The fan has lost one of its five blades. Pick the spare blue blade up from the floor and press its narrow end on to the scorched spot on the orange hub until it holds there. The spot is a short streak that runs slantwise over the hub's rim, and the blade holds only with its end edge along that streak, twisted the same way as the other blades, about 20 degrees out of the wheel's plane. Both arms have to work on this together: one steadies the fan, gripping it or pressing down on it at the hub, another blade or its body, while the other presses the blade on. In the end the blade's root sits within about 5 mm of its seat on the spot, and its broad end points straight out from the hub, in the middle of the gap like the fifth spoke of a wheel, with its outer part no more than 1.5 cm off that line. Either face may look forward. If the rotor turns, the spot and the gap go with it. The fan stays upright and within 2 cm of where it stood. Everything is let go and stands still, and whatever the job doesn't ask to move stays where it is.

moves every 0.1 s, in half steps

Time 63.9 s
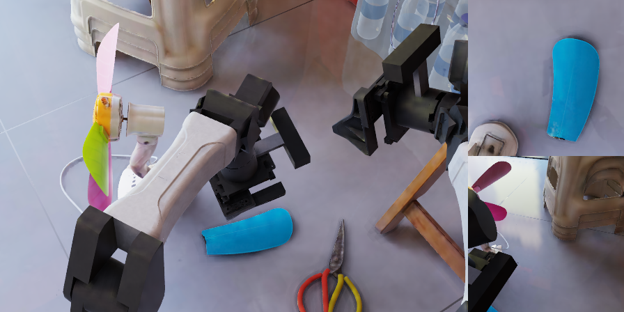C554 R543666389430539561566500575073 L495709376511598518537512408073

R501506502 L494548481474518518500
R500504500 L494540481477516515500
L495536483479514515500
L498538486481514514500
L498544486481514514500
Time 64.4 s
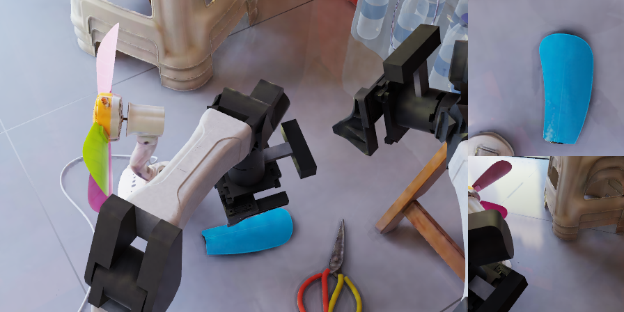C554 R543667390430539560565501576073 L496714376506599509528507404073

L495542483481512514500
L494538485483510511500
L494534487483510511500
L494534487483510511500
L494532487484508511500
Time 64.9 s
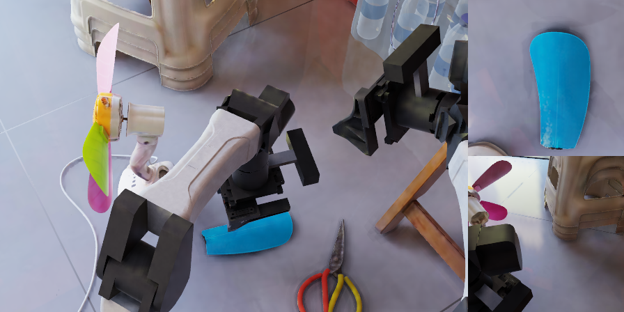C554 R543667390430539560565501576073 L497718376503600504524503403073

L493528483486506510500
L493522483488506508500
L492518486490504507500
L492518488492504507500
L492518488492504507500
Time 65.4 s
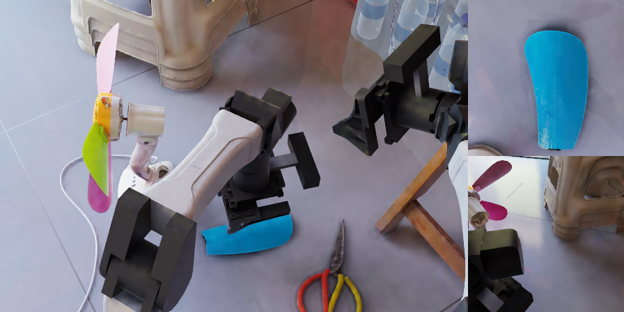C554 R543667390430539560565501576073 L497719376502600502522501402073

L493518490492502507500
L495516489493502506500
L496510493
hold
hold
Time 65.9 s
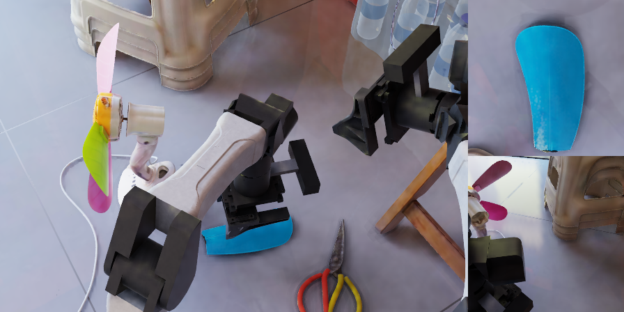C554 R543667390430539560565501576073 L496721374499600498521499402073

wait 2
L502522493
L507542488
L507540489
L515532500507498494500
L517524509510498493500
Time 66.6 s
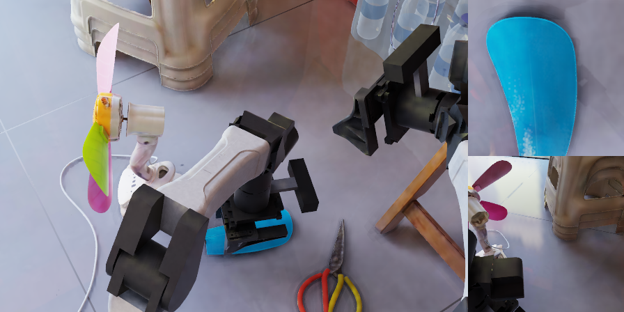C554 R543667390430539560565501576073 L496729370496600494520495402073

L516520510510496493500
L516516510510496493500
L516514512510496493500
L514512511508496493500
L512506511508496493500
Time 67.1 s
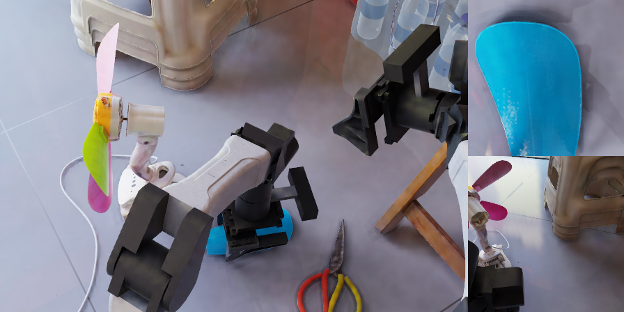C554 R543667390430539560565501576073 L496734370497600495520496402073

L510506512507496494500
L509508510507496494500
L509512508505496494500
L508516506505496496500
L506514507505496494500
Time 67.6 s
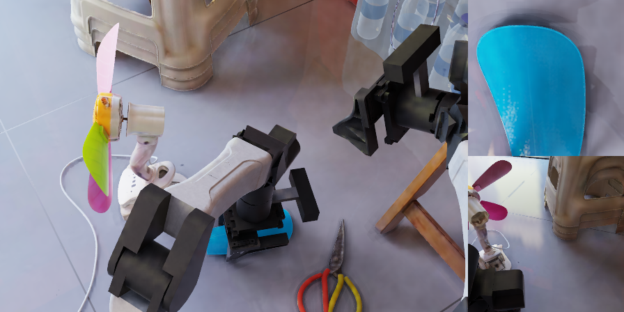C554 R543667389430539560565501576073 L497735371496600497520498402073

L508514506505498494500
L510512505502498493500
L510512505502498493500
L510512505502498493500
L510512505502498493500
L510512505502498493500
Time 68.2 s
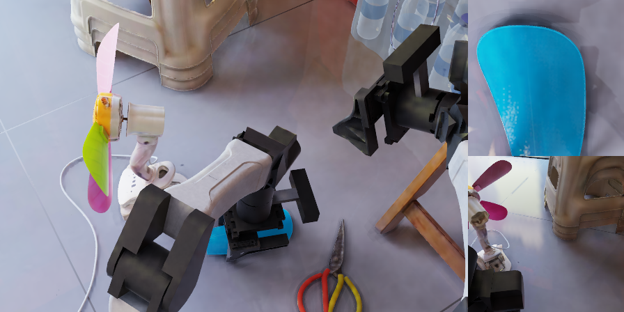C554 R543667389430539560565501576073 L497735371496600498520499402073

L510512505500498494500
L510512505500498494500
L510512505500498494500
L509512503500498494500
L510512505500498494500
L508512506500498494500
L507512504500500494460
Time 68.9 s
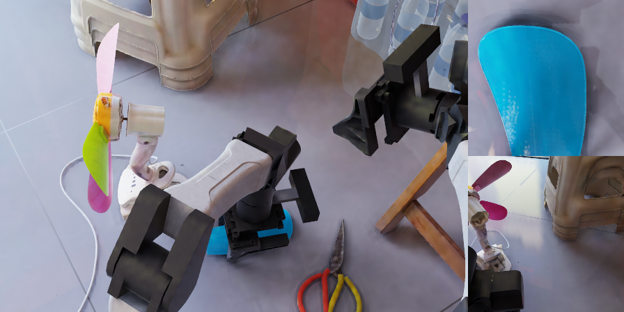C554 R543667389430539560566501576073 L497735371496600499521500402067

L507512504500500494460
L509506502498500494460
L508506500499500496460
L506506500499500496460
L506506500499500496460
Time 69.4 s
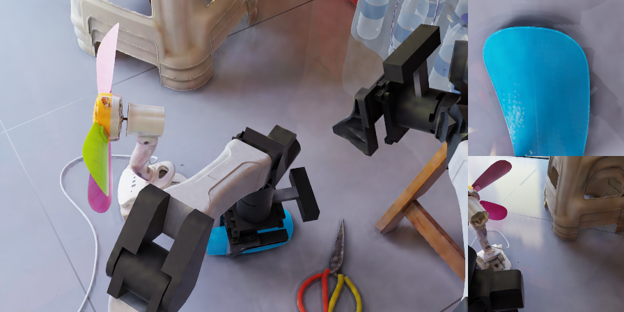C554 R543667389430539560566501576073 L497735371497600500521500402056

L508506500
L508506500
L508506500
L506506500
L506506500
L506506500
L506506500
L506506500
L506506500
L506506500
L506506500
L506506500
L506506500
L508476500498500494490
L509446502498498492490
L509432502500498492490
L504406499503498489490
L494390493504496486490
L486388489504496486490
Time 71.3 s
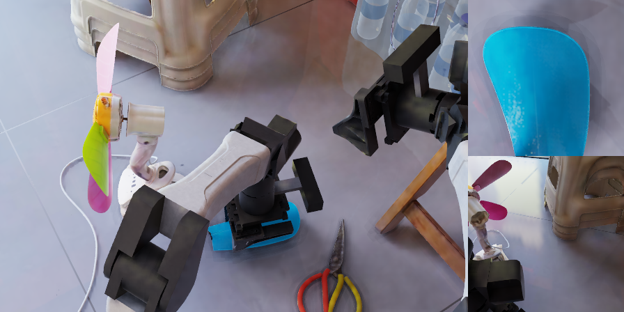C554 R543667389430539560566501576073 L500729371504600498521497402056

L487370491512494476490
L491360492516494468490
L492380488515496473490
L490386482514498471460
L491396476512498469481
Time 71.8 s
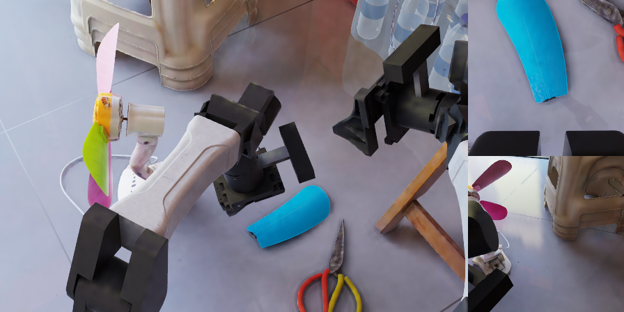C554 R543667389430539560566501576073 L500710371523597507525501403000

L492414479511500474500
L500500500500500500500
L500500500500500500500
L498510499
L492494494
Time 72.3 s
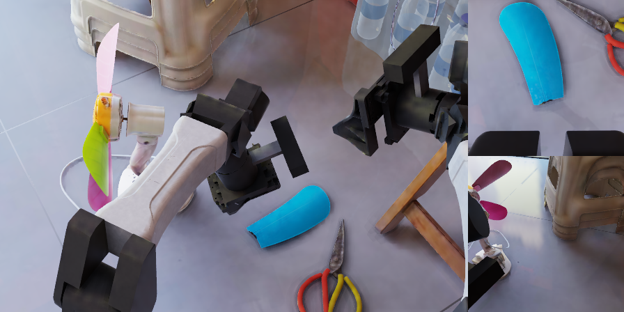C554 R543667389430539560566501576073 L500709371530595508526500403000

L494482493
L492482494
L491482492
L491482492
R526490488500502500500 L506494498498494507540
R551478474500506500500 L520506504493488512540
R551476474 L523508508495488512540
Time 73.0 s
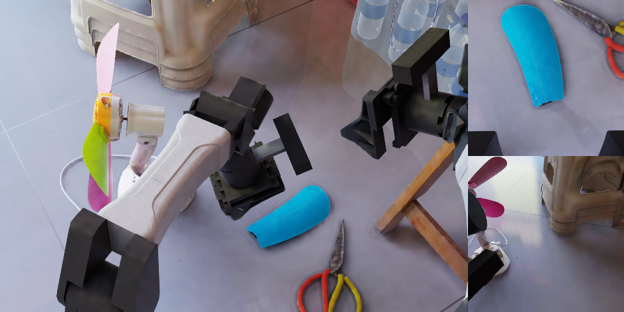C554 R548668388433540562569503573073 L502708372529595508528500404037

R544464458504502501500 L531524512492486515540
R531456443506500500500 L527534507489482518528
R519460446507496502500 L520526511493482517518
R518462442507498502500 L524530510494480516500
R513472444505498503500 L525530507495478518500
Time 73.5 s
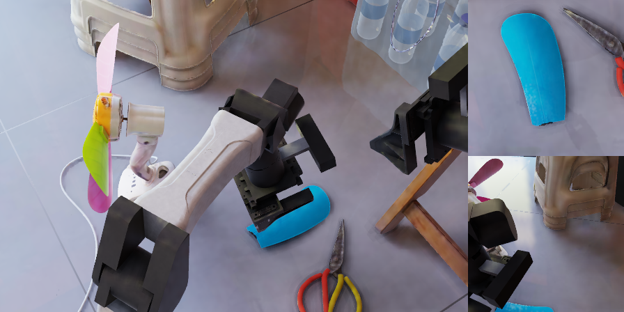C554 R556663378436540566572502569073 L509713374522597506535498406074

R506480457 L519522509496482516500
R500486473 L522526510496482516500
R495494489501494502500 L516526506496480516500
R495500497499494502500 L517526509498480515500
L509522503498486513500
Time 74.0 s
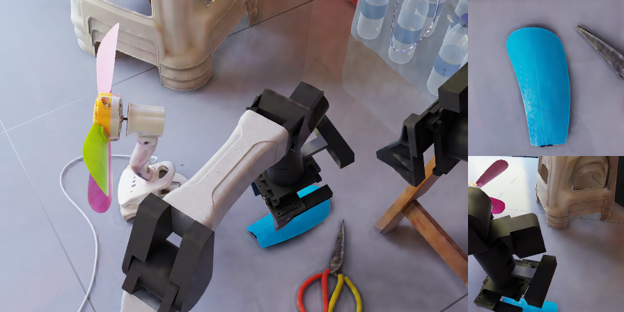C554 R556661373436540566572501569073 L516718376516598506543499410074

R499496504 L506520500497488511500
R499494504 L504516501499488511500
R500494506 L507514504501488510500
R502494506 L509516503501488510500
R502494506 L509518503500490508500
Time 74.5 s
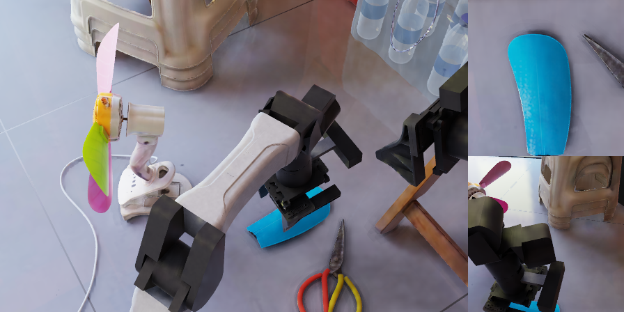C554 R556661374434539565571502571073 L518720377513599508548500412074

R501496504 L507520502498490509500
L503518503498492509500
L501514502500494508500
L496510499500496508500
L495508497500496506500
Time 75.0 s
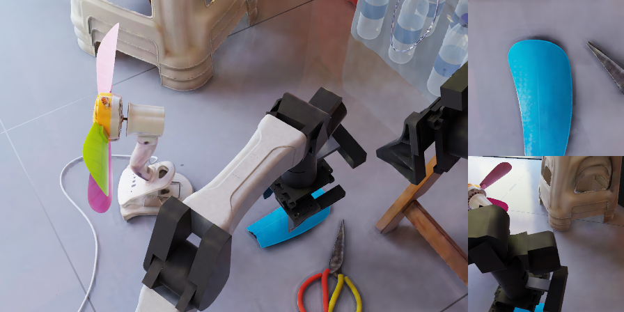C554 R556660374434539565571502571073 L520721377511599508551501414074

L494508500500496506500
L494508500500498506500
L494508500500498506500
L498506499
L500504500
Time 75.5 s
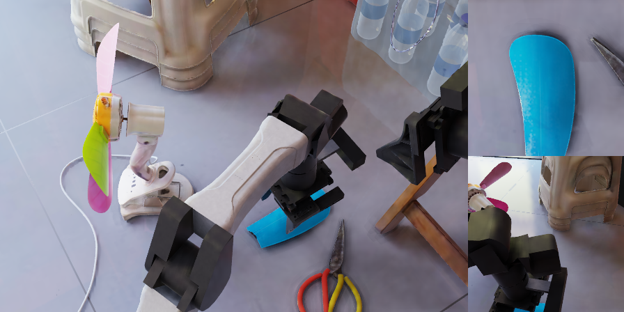C554 R556660374434539565571502571073 L519722377508599508552503415074

hold
hold
hold
hold
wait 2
L501516502496500499500
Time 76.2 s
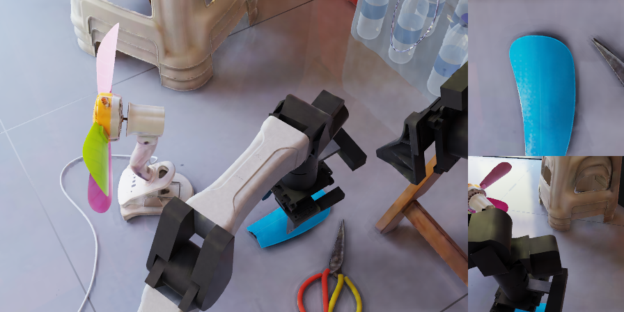C554 R556660374434539565571502571073 L519722377508599508552503415074

L501532504494502500500
L501546504492502500500
L501554502492502500500
L503538503494502500500
L503536503
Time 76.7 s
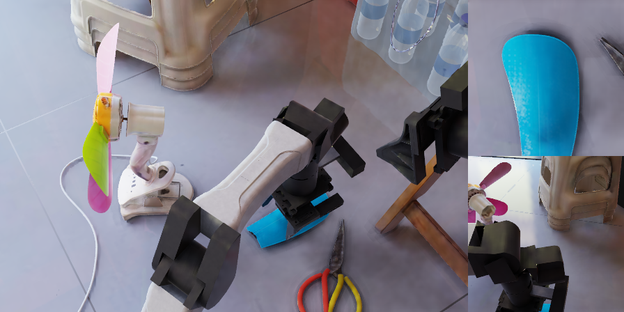C554 R556660374434539565571501571073 L519728377506600505552501415074

L503534503
L503528503
L503530503497502497500
L503528503
L503528503
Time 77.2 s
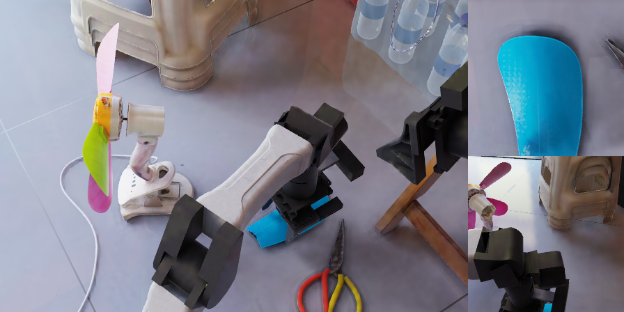C554 R556660374434539565571501571073 L520731377506600505552501415074

L501532502495502497500
L500534500494502500500
L500534500496502499500
L501526502
L501514504
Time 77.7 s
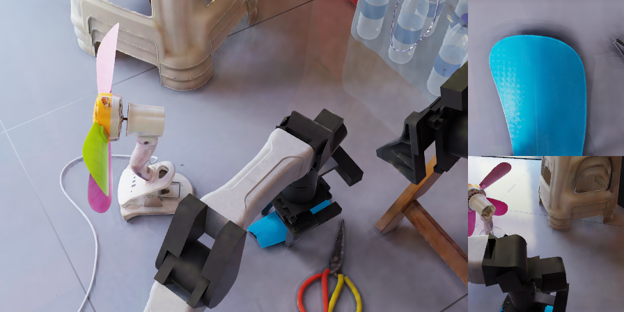C554 R556660374434539565571501571073 L520735377504600503552500414074

L501512504
L501512504
L501512504
L501512504
L501512502
L501510502
L501510502
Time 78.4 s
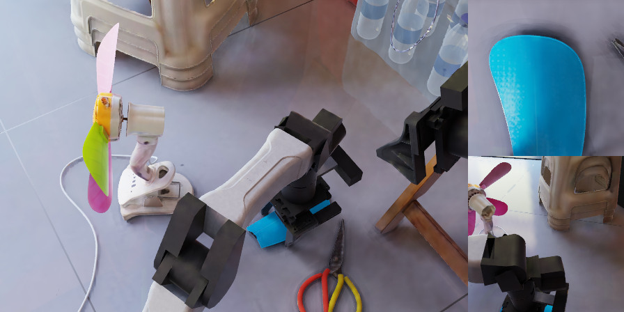C554 R556660374434539565571501571073 L520735377505600503552500414074

L501510502
L501510502
L501510502
L501510502
L501512502498502499460
L501510502498502499460
L498510501498500499460
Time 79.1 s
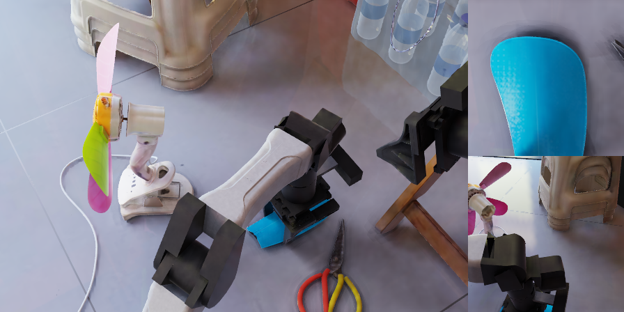C554 R556660374434539565571501571073 L520735377506600503551500414058

L500510500498500499460
L500510500498500499460
L500510500498500499460
L500510500
L500510500
L500510500
L500510500
L500510500
L500510500
L500510500
L500510500
L500510500
L500510500
L500510500
L500510500
L500510500
L500498500
L500484500
L500472500499500498490
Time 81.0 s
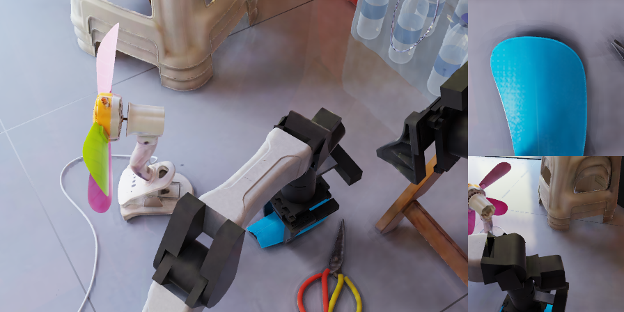C554 R556660374434539565571501571073 L520735377507600503551499414057

L500460500
L500460500
L499462498
L496470493
L493474492
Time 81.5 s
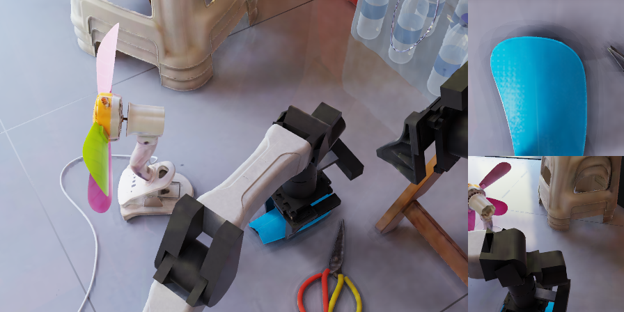C554 R556660374434539565571501571073 L521733378508600503551499414057

L493476492
L494476493
L496478495
L498482499
L498490499
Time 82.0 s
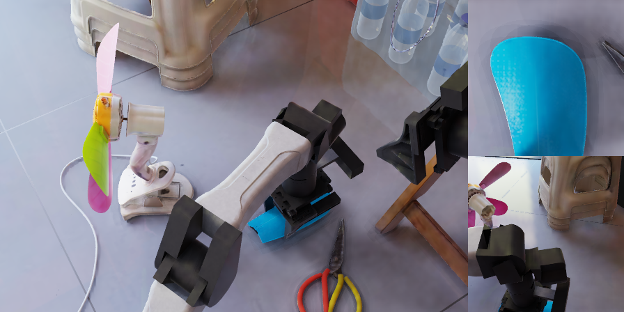C554 R556660374434539565571501571073 L520731378507600502551498414057

L498494499
hold
hold
hold
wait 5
L502496501
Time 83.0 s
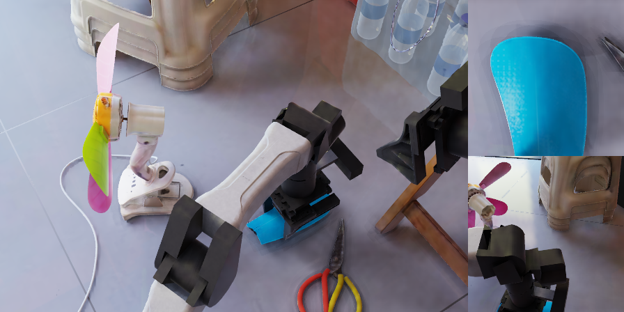C554 R556660374434539565571501571073 L520731377507600501551498414057

L503494503
L503494503
L501494504
L495466497507500494490
L488438489510500491490
L490438488510500491490
L493422496513502481490
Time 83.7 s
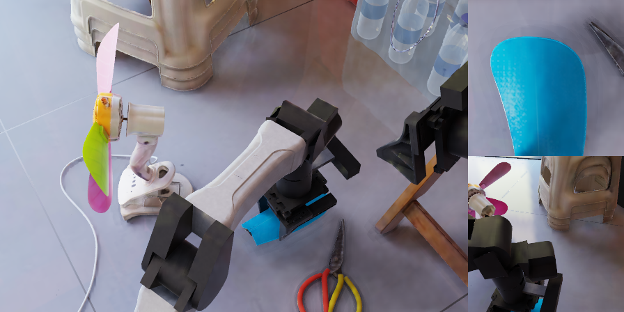C554 R556660374434539565571501571073 L517724374509600504551499414057

L489424499513502475490
L484442494508502479490
L479436494508504472490
L482430497511506467490
L483434491511508467490
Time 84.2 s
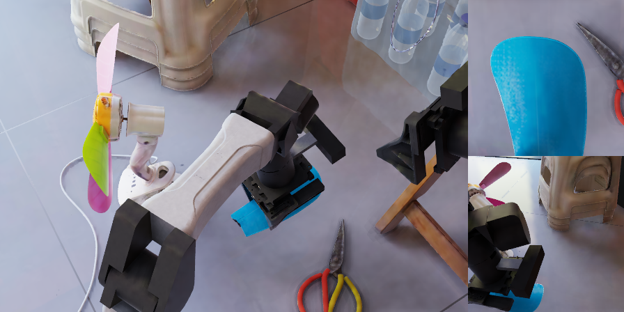C554 R556660374434539565571501571073 L512710372522597511551499414057

L483424493516510464490
L486422494520510461490
L490434495517510466490
L489430497519512465490
L489430499523512464490
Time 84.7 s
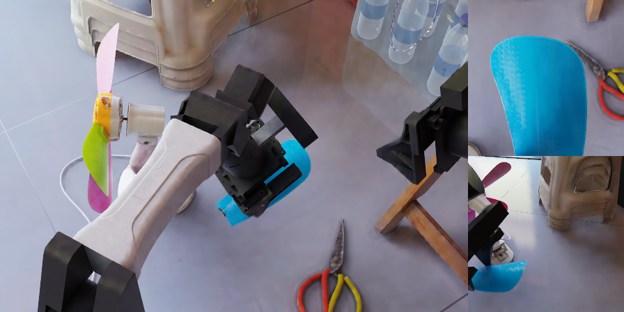C554 R556660374434539565571501571073 L506695369541589522549499413057

L491446497518512470490
L488438502519510467490
L488430510521510465490
L491446511516508470490
R473506508499490502500 L486440517516508468490
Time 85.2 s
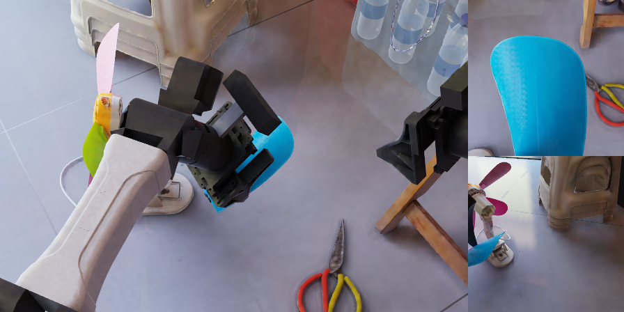C554 R556660374434539565571501571073 L500682369556576533549502413057

R445510519497478503500 L487434520514508464490
R439512520497476503500 L487442519511508467490
R432510524497472503500 L483434522513508467490
R433498526501472504500 L486422523516510464490
R435490526503474503500 L486418523519510465490
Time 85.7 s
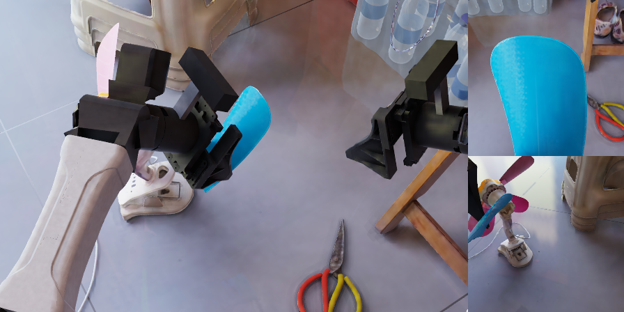C554 R544665378424541551558508581073 L494673373569562538550498413057

R428492526505472503500 L483404528523512464490
R426492524504472505500 L483396526527514465490
R428492526504472505500 L483398526528514467490
R424494527504472507500 L481402527528516469490
R424494527506472507500 L480404525528518469490
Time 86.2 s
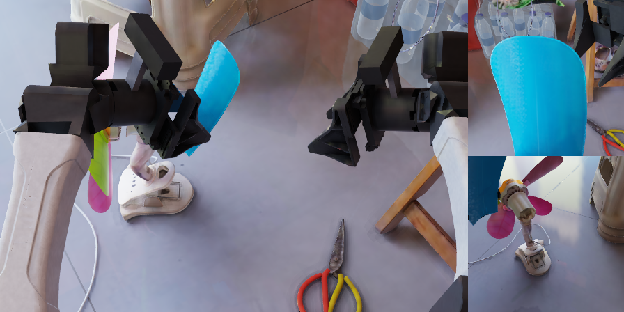C554 R530668383416541536544511589073 L488656379579543544548501412057

R426492524506472507500 L480408525527520471490
R420492526506472507500 L476420530526520474490
R416492527506470507500 L470436534522520477490
R425492522508474506500 L474458533517518480490
R423494523509474508500 L470478532514516483490
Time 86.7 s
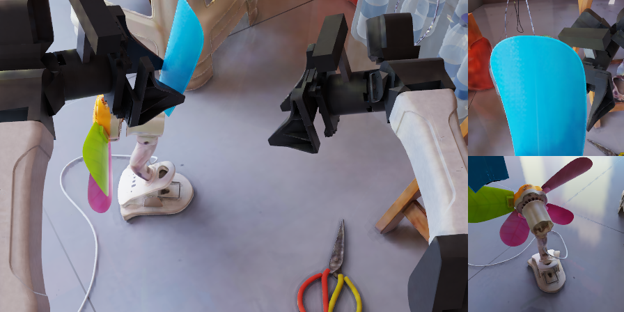C554 R515671388411540521528512595073 L480642383586524545544508411057

R421496523509474508500 L468488533512514484490
R428494524509476508500 L468492533511514486490
R423496527511474507500 L461498537509512489490
R420498524511474509500 L459504537509510489490
R427494522511478509500 L462508532507510489490
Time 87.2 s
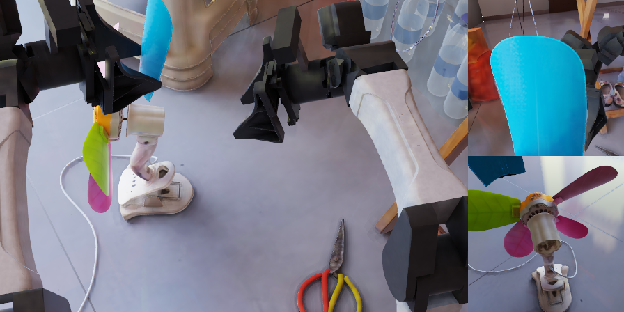C554 R501674393408538509515511598073 L472640388589516543542510410057

R422498519511478509500 L459512531505510490490
R425496520511478509500 L460516533505510490490
R428494524513480509500 L462516532505510490490
R448492515511484507500 L473514523503508491490
R459494510509486508500 L479508519506508492490
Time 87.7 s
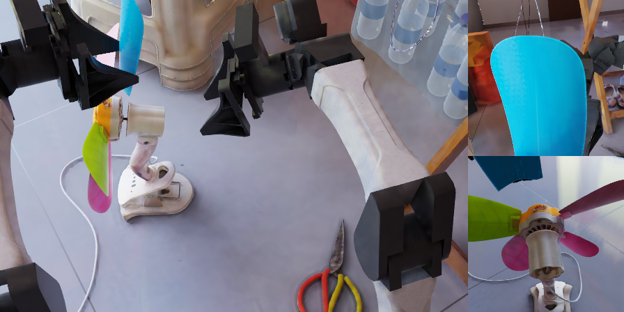C554 R488676397407536501504508600073 L465642392590511542541510410057

R463492509509488508500 L480506518507508494490
R463492509509488508500 L479512519504508493490
R462496505509488508500 L477516521500506494490
R466494504507488508500 L480516523500506494490
R470494505507488508500 L483512520503506495490
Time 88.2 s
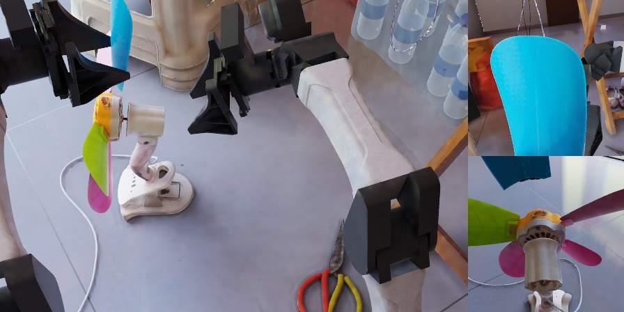C554 R483677399406535498500506600073 L462642394591509541540512409057

R473490506509490508500 L486510515501506496490
R474492504508490506500 L486510515503506495490
R473492502506490507500 L484512515500506494490
R477492501506490507500 L487514512498504494490
R485494498504492505500 L488516514498504494490
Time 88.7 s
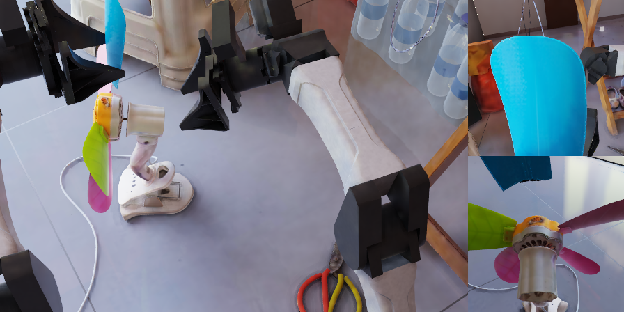C554 R480677400406534497498503600073 L461641394591507541540514409057

R490494495504494505500 L492516515498504494490
R491494497504494505500 L493518512496504495490
R492492494503494503500 L493520512494504495490
R492494494501494504500 L493516511497504497490
R492494494501494504500 L494514508497504497490
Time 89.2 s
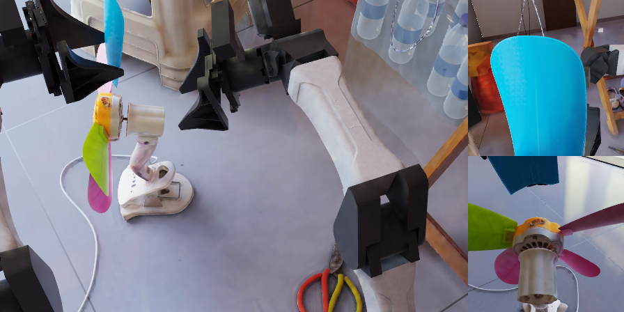C554 R479676400406533496496502600073 L460643396592506540539513409057

R494496495 L495512506
R497500497
L501494498
L501492498
hold
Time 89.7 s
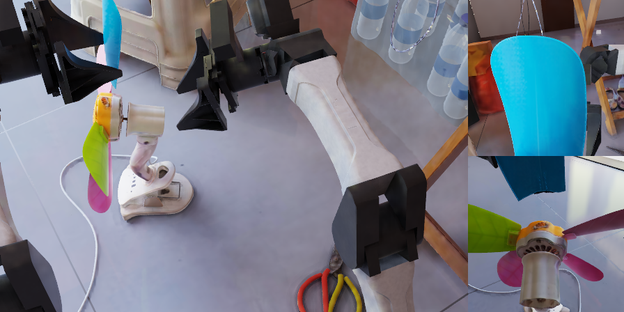C554 R478676400405532494494502600073 L460643396592505539538513408057

hold
L501506502
L499504502
L499504502
L499504502
hold
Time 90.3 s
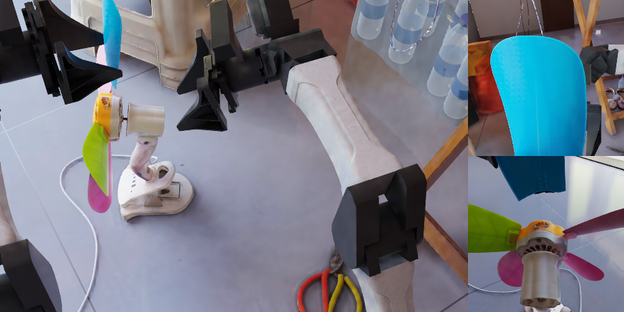C554 R479676399405532494494502600073 L460644396592505539538512408057

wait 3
R493502496 L499504498
R483506491500502500500 L501506498498498501490
R473508487 L501508496
R470508482 L500510494
R469488488506506500500 L500504492501496502490
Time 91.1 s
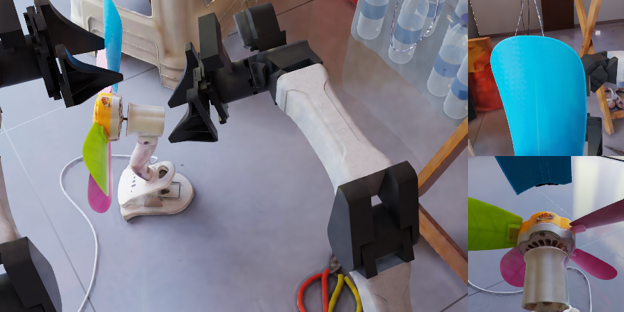C554 R474682397406532491493507599073 L460646396592506538538509408057

R471476494511508501500 L502500491503496503490
R475468499513508502500 L501494489506494505490
R480468502511508503500 L500484487508494506490
R484470503509508502500 L502478487508494506490
R494474502509506502500 L500474487510496505490
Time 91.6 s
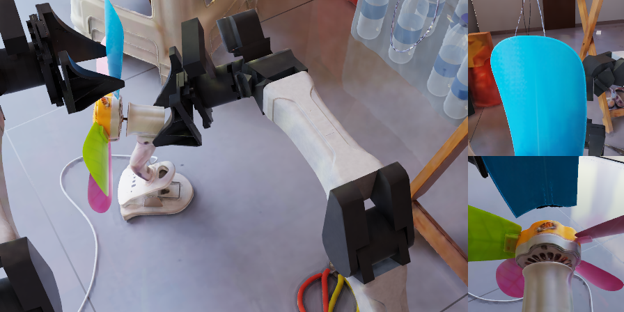C554 R468683397406532492493505600073 L460649396592506539539508408057

R494476502506506500500 L501480489508496506490
R492480500506506500500 L501484489506496505490
R487482500506506500500 L501486489506496505490
R485482500506506500500 L500488487506496505490
R492484500504506501492 L500488487506496505490
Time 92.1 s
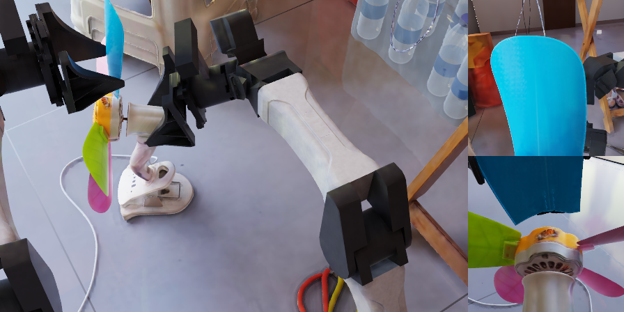C554 R466682396406532493494504600072 L460649396592506539539508408057

R499486502504506501492 L500486487506496505490
R504486505504506501495 L500484487506496505490
R505488503504506499505 L500482487506496505490
R505488503504506499500 L501484489506496505490
R505488503 L500488494
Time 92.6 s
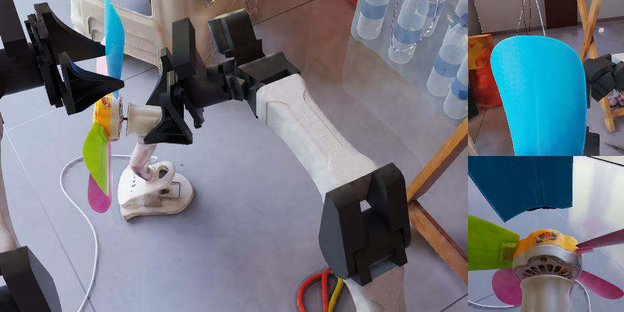C554 R465682397406532494495503600066 L460646394591507541540511409057

R504486501
R504484499502502501460 L497506505
R503480497503502503460 L498508507
R501484498503500503460 L498508507
R500484500503500503460 L499506504
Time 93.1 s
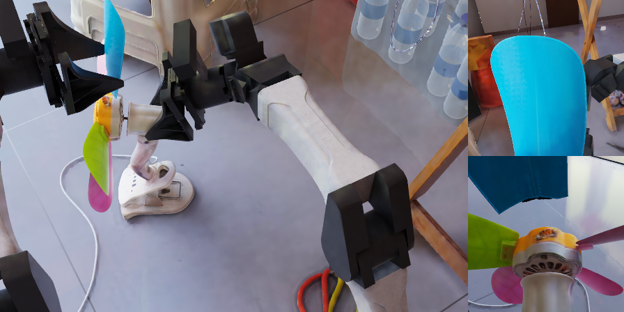C554 R466682397406533496497503600048 L460646394591507542541512409057

R500484500502498501460 L499506504
R500486500502498501460 L499506504
R500484500 L499506504
R498486501 L499506504
R498486501 L499504502
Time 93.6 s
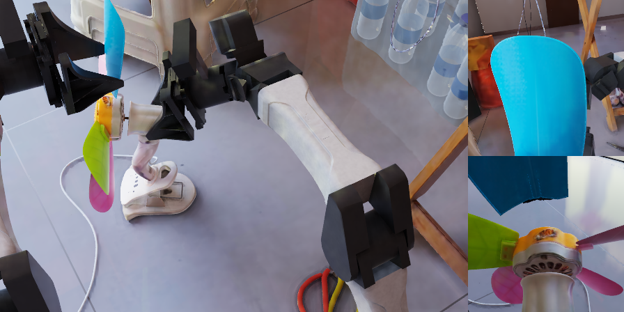C554 R466682396406534496497504600048 L460646394591507542541512409057

R496488501504498505490 L499504502
R494488502506496505490 L499504502
R492490502506496507490
R494490502506496507490
R495490504504498505490
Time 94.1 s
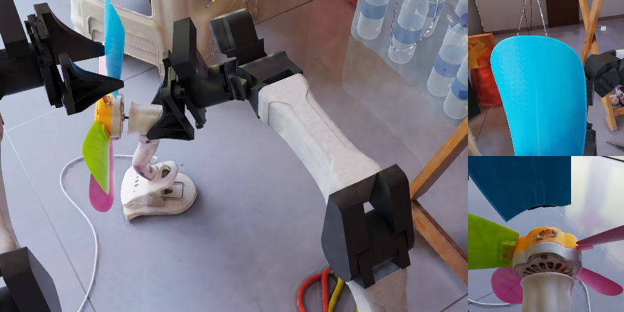C554 R466682396406534496498504600048 L460647395591508542541511409057

R494492502504498505490 L501496498
R495494497 L501496498
R497496497 L501496498
R499498496 L501496498
R500502494 L501496498
